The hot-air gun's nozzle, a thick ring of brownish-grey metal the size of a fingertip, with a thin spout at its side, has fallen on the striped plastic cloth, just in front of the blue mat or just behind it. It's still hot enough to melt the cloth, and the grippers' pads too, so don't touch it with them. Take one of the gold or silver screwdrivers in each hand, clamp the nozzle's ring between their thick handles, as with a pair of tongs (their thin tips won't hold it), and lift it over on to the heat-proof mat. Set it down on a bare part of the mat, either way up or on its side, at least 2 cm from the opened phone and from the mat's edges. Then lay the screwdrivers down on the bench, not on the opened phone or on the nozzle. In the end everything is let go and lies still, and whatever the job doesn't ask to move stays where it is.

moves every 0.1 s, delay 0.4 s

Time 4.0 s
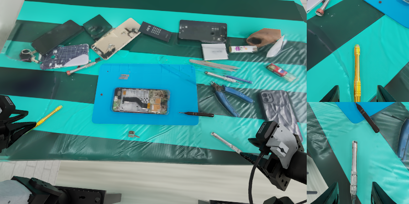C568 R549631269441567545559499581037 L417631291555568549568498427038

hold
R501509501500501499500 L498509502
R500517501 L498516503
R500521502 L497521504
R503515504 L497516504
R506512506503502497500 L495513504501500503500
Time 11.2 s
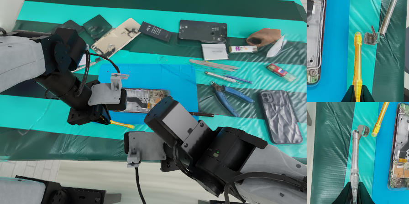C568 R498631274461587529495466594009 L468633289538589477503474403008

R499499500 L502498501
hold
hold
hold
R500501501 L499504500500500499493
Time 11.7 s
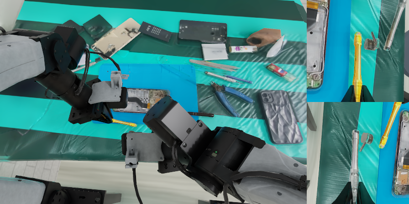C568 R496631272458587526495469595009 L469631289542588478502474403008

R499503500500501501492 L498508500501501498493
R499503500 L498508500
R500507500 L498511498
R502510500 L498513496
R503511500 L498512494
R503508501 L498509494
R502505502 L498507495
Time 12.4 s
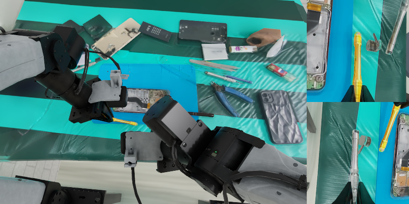C568 R495631273456586527496468595009 L469632290543588478502475403008

R502504502 L498506494
R503504503 L498505494
R504503504 L498504493
R504502504 L498503494
R503502504 L498502494
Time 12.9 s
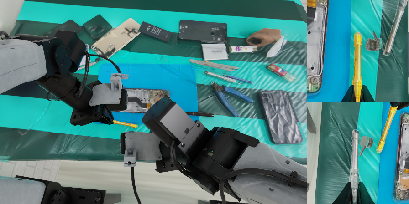C568 R495633273456586526496469595009 L469634289543587478502475403008

R502501503 L499502495
R502501503 L499501497
R502500503 L499501497
R502500502 L499501497
R501500502 L499501497
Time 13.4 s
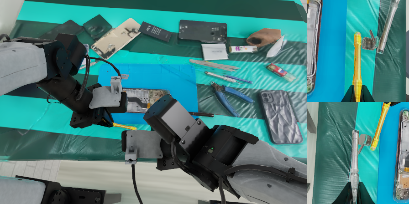C568 R495633274457586526497470595009 L469635287543587477502473404008

R501500502 L499501498
R501500502
hold
hold
hold
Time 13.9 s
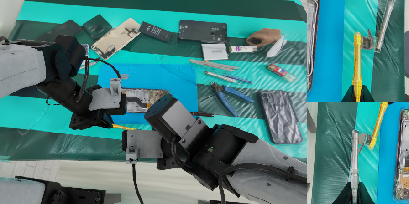C568 R496633274457586526496470595009 L469635287543587477501474403008

hold
R500500501
R501500502 L499500499
R501500502
R500499502
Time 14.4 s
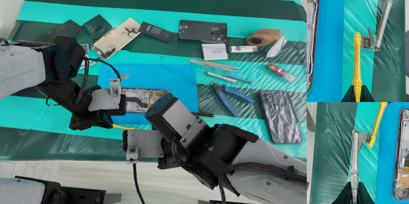C568 R496634274457586526496469595009 L469635287543587478501475403008

R499499503 L499500497
R499498505 L499500495498500500494
R499497507502501500492 L499500492
R499495509503502501492 L499500490496501500494
R499494511504503501492 L499500487494501500494
R499494512505503501492 L499500486494501501494
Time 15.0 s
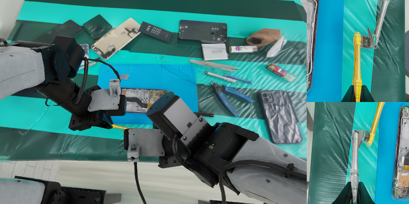C568 R497634275457587526496470595009 L468635286543587478501475403008

R499494512505503501492 L499500486494501501493
R499494511505503501492 L499500486494501501493
R498494511504503501492 L499500487494501501493
R498494511504503501492 L499500487494501501493
R498494511504503501492 L499500487494501501493
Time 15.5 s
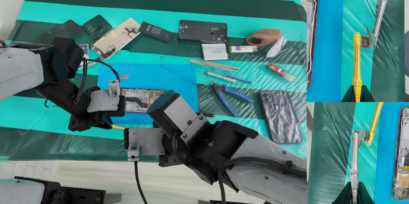C568 R496634275457587525495470595009 L468635286543587479501476403008

R499493511504503501492 L498500487494500501493
R499494511504503501492 L498500488494500501493
R499494510504503501492 L498500488494500501493
R499494510504503501492 L498501488494501501493
R499494509504503501492 L498501488494501501493
R499494509504503501492 L499501488494501501493
R499492515506504501492 L498501481491501501493
R498490521509506501492 L497501475488502502493
R498488521509506501492 L497499475488502502493
R499486520509506502492 L497496476489502502493
R499480520509506502492 L497490476489502502494
R499474520509506502492 L498484478490502502494
R499470519509506502492 L498479478490502502494
R500468519509506502492 L498477478490502501493
R500474518509506502492 L498483477489502501494
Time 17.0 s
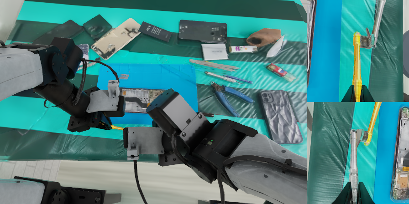C568 R496634276457587525495470595009 L468635286544587478501475403008

R500481518509506502492 L498489477489502501494
R500485518509506502492 L499494477489502501494
R500487518509506502492 L499496477490502501494
R500487518509506502492 L499496478490502501494
R500487518509506502492 L499496478490502501494
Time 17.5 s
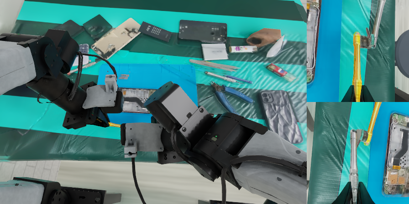C568 R496628276457587525495470595009 L468629286543588478502475403008

R500487518509506502492 L499496478490502501494
R500487518509506502492 L499496478490502501494
R499485521508505503492 L496498485491502503494
R498484524508504503492 L494501493493501505494
R497484532508504504492 L496500500493501504494
R497486537508504504492 L498502503492501503494
R498487543508503505492 L501503509491501503494
R499486547509502505492 L504503513491502502494
R506486550510501505492 L511503517492501502494
R510486549510500505492 L517503518493501502494
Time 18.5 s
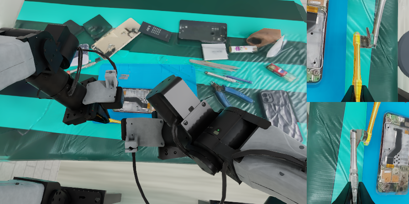C568 R497627280457587525496470595009 L468628290543588479502476403008

R515486547510499505492 L523503516493501503494
R518485547511499505492 L526504515493501502494
R519484547511498504492 L528504514492501502494
R519483547511498504492 L529504512492500502494
R519483548511498504492 L530505512491500502494
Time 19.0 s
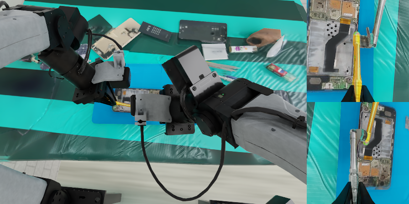C568 R502627292456586526497470595009 L473628302543588479501476403008

R520483548512498505492 L531505510490500502494
R519483549512498505492 L531506509490500501494
R519482548512497505492 L531505507489500501494
R517482546512496505492 L530505504489500501494
R515482544512496505492 L529505501488501501494
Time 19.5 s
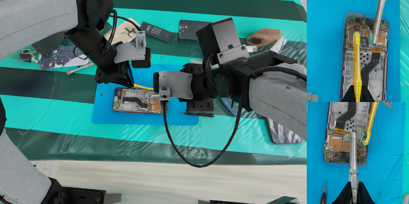C568 R513626305455585527498469595009 L485628315543588480501478402008

R507484534511496504492 L522505492488501501494
R502489530511497504492 L519509488488501501494
R500497524509496504492 L520508488489502500494
R496513502499494504492 L522506512500500497494
R491524486492492504492 L518509528507498495494
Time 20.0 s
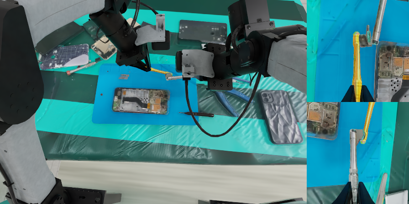C568 R524624317454583531498465594009 L494630325542589480502478403008

R487524480491492505492 L516509531510497495494
R485522478491492505492 L515510531511497495494
R485522477491492505492 L514511532511497495494
R485524475490492505492 L514512532511497495494
R485526473489492505492 L513513531511497495494
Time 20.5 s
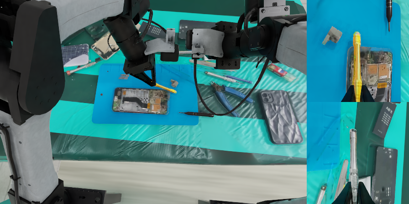C568 R529622331457578546501450587009 L497632315537585462499459409008

R485527472488493505492 L513514531512497495494
R484526470488493505492 L512512531512497495494
R484524469488493505492 L511512530512497496494
R484523469488493505492 L511511530512497496494
R484522469487493505492 L510511530512497496494
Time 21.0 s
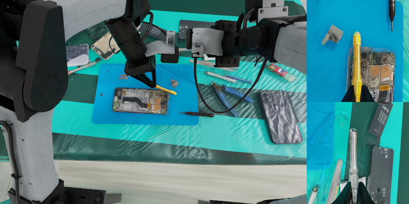C568 R529623333457577548501447585009 L497634315537584461500458409008

R484522469487493505492 L510511530512497497494
R484522468487493505492 L510511530512498497494
R486520471488493505492 L509510528511498497494
R488513477490494505492 L507509527511499498494
R490505486494495504492 L506508525511499498493
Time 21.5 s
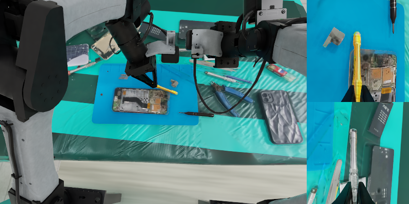C568 R529624333457577548501447585009 L498635315538584461500458409008

R492500492497497503492 L507508525511499498493
R496499496 L507508525511499498493
R498499499 L507508524511499498493
L507508524511499498493
L507508524511499498493
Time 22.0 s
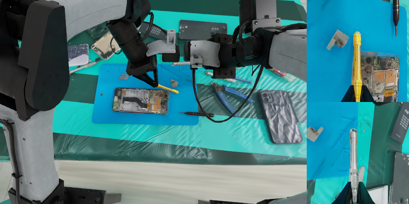C568 R527629326452579537499457590009 L498635316539584461500458409008

L507508524511499498493
L507508524511499498493
L506508525511499498493
R508497499 L502495519511499498493
R516495497 L497482513511500498493
R516494496 L497479511511500498493
R522490495 L496476511515505494493
R524486493 L495474509517509490493
R524484493 L497478511519515485493
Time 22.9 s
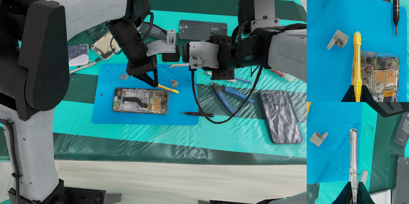C568 R526629325451579536497457590009 L498635316539584461501458409008

R523484493 L500483514520519482493
R516487493 L505489517520521479493
R512488494 L508493518519522477493
R509489497 L509497517517521477493
R507489498 L509501516515519479493
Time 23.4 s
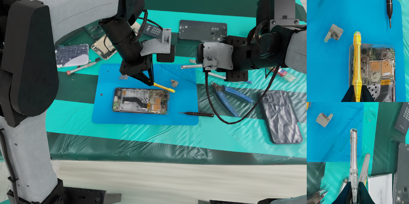C568 R535627323451580536499458591009 L494632316540585465490466406008

R506489500 L509502516513517481493
R505489501 L510497515512512484493
R504489502 L510494516511510485493
R504489502 L509494515510510485493
R503489502 L509497515510510485493
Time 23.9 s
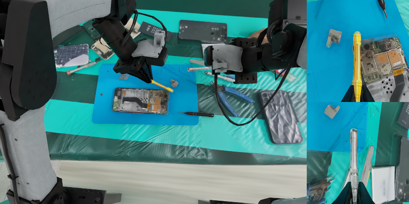C568 R538627321451580535497459591009 L494635318548580464465479408008

R504489503 L507498512508509486493
R503490503 L507495509507506488493
R502493503 L507492509507504490493
R500495503 L506491509506503492493
R500497502 L506491508506502493493
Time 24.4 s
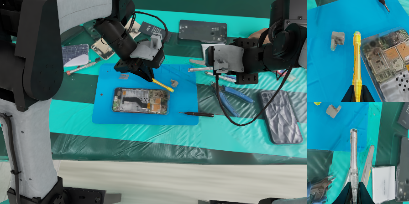C568 R538626321451579535498458591009 L495637320552577462454488412008

R500498501 L506492508505501494493
L506492508505501494493
L505492508505500495493
L504493508504500496493
L503495506503500497493
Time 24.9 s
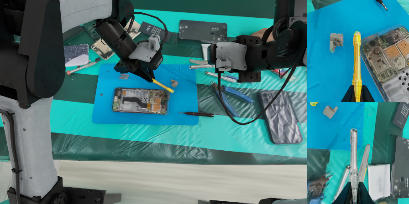C568 R539624321451579537498457590009 L495637320554575462450492414008

L502495504503500498493
L501498502
hold
hold
L499498499
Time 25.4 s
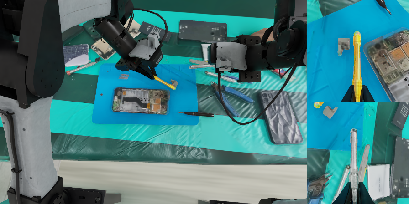C568 R539624321451579537498457590009 L496635322557574464450497414008

L499498498
L499498498
L499498498
L499498498
L499498499
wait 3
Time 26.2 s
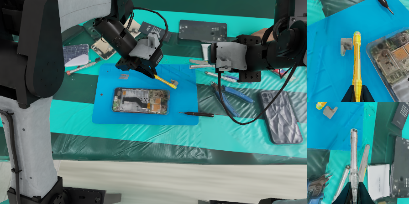C568 R539624321451579537498457590009 L497635322558574465450498413008

hold
L500504501
L500506502
L500507502
L500509502
L500511502
L500511502
L500510501
L500510501
L500510500
L500510500
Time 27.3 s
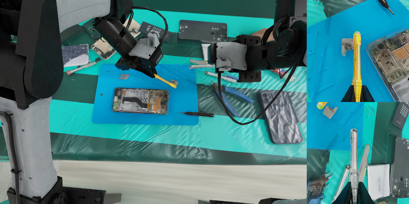C568 R539624321451579537498457590009 L497635323558574466450499413008

L500510500
L499509499
L499508499
L500504500
hold
hold
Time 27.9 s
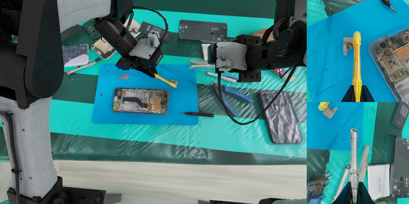C568 R539624321451579537498457590009 L497636323558574466450499413008

hold
L501499502
L502499504
L502498505
L502496505
L503494504
L503493503
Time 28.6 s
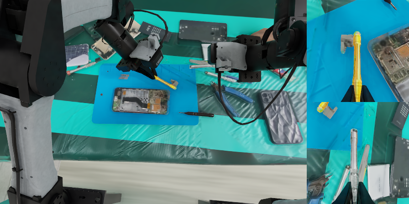C568 R539624321451579537498457590009 L497638323558574465450498413008

L504492504
L504492503
L504492503
L504492503
L504492502
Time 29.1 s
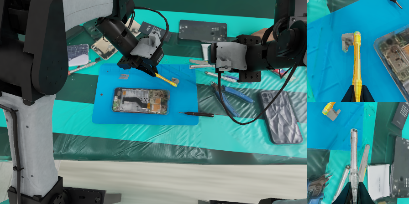C568 R539624321451579537498457590009 L497637325558574466450499413008

L504492502
L503491501
L503491500
L503493499
L503495497497500501493
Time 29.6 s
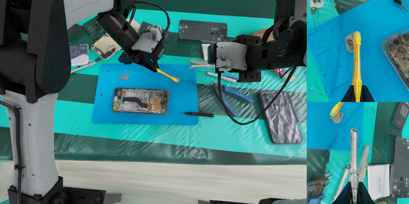C568 R539624321451579537498457590009 L498635328558574467450500413008

L502497497
L502497497
L503497497
L503496498
L503497498
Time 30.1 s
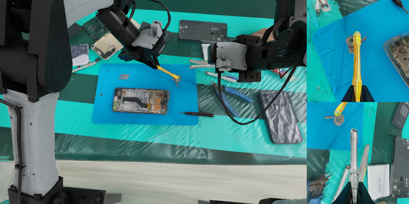C568 R539624321451579537498457590009 L498634329558574466450499413008

L502498498
L501499498
hold
hold
hold
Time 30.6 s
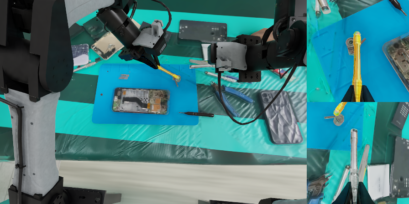C568 R539624321451579537498457590009 L499633328558574465450498413008

hold
R502501491 L491490496
R504502481 L481481491
R506504472498502501492 L469478485501494499493
R506507467496503502492 L459475481502488499493
R504508471495504503492 L461475485504486498493
R503509470492505505492 L464479491506484497493
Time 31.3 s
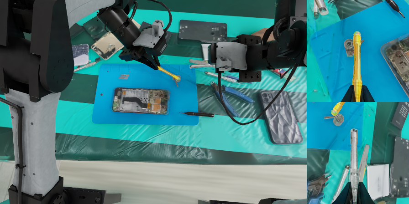C568 R539623320451578538498456590009 L498633327557573463450496413008

R502509468491507507492 L466487492506483497493
R502509469490508508492 L469492490504484497493
R501508467489510509492 L467493491505482497493
R501508467488510510492 L466492492507481496493
R500508468488510509492 L468493491506483496493
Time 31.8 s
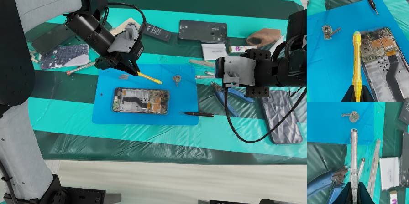C568 R542624310452578539504457590009 L483627318562573471466492406008

R500509467488510510492 L467493492507482496493
R500509466488510511492 L466494492507482496493
R500509467489510511492 L469495490506484497493
R499509466489510511492 L467494490506483497493
R498508465489510512492 L466495489506483497493
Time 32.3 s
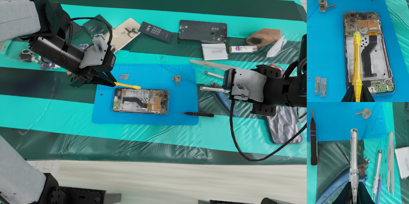C568 R544624301451577540517464592009 L468627313568572487489492401008

R498508467489509512492 L468495487506484497493
R497508466489509512492 L467495487506484498493
R496508465489509513492 L467496486507484498493
R496508466490508513492 L469496487507486499493
R495510466490508514492 L467497485507486499493
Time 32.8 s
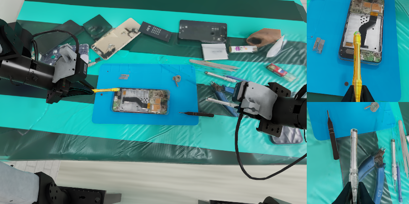C568 R547625291449575542533472590009 L453628307571571504514492401008

R494511466491507514492 L466497484507486499493
R493511467492506513492 L469497483506486499493
R493513468493506514492 L470499481506486499493
R492515469493506514492 L470500481506486499493
R491516472493505514492 L473500482505487499493
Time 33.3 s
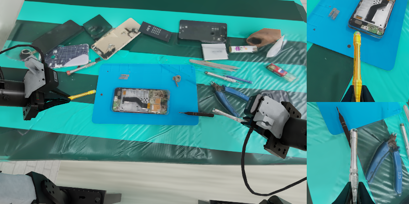C568 R549627281447573544548482586009 L438628302568569522537494407008

R488517476494504513492 L475507483505487499493
R488517481496503512492 L480512485504488498493
R488517485496502511492 L483516486504489498493
R490512490498501509492 L488513492504492500493
R491510493499500507492 L493513497505496501493
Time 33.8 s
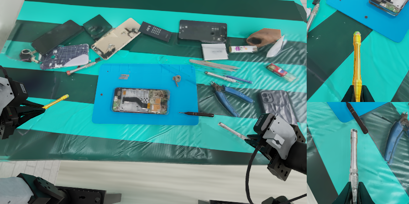C568 R551633273446570547558492581009 L423629296561568540557496418008

R491509494499500506492 L497514499505498502493
R490509494498500506492 L498515499504498501493
R490508494498500506492 L498514499504498501493
R490507495498500506492 L498511500504498502493
R490505494498500506492 L499507500504498502493
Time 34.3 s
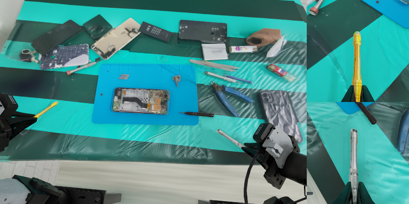C568 R551638270443567547561495579009 L418635292559567546566494425008

R490505494497500506492 L500507500504499501493
R489506493497500506492 L500507500503499501493
R489507493497500507492 L500509500503499500493
R488506492496500507492 L501508500503499501493
R489504493497500507492 L502505499503499500493
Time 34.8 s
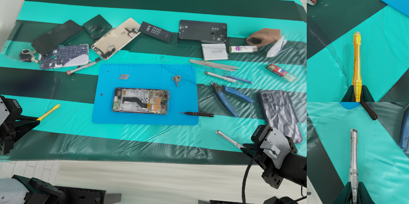C568 R551640270444567548560494580009 L417639292557567548567495426008

R489502493497500506492 L502503499503499500493
R488502492497500507492 L502501499503499500493
R488502492496500507492 L502501499503499500493
R488501492496500507492 L502500499503499500493
R490501493497500506492 L502500499
